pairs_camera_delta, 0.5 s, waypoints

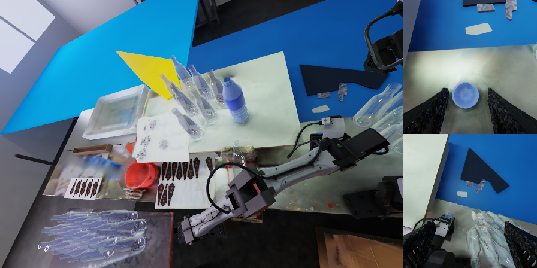R 438 -177 365, 28 -3 96, 90 -33 -27, 94. L 461 11 608, 37 -32 87, 92 -4 -40, 55. Camera 702, -39 -42 -82

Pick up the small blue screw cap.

L: position x=+0 y=+0 z=+0 rotation rx=-0.2 ry=+0.0 rz=-0.6 grip=-17
